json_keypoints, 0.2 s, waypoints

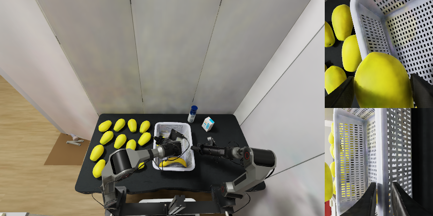R 260 -166 104, 38 77 -52, -3 -55 -83, 14. L 272 34 171, 53 23 -81, -28 -86 -43, 64. Camera -125 70 977, 64 -3 -76, -2 -100 3
{"right": {"points": [215.0, -258.0, 166.3, 260.7, -156.8, 117.8, 259.6, -175.6, 89.3]}, "left": {"points": [208.6, 6.9, 268.3, 260.6, -1.7, 152.6, 284.4, 70.5, 188.5]}}

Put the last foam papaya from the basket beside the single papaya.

{"right": {"points": [214.8, -258.8, 165.4, 260.7, -160.6, 112.3, 259.5, -174.8, 91.1]}, "left": {"points": [224.9, 29.8, 276.1, 259.2, 26.2, 156.7, 287.0, 79.9, 180.8]}}
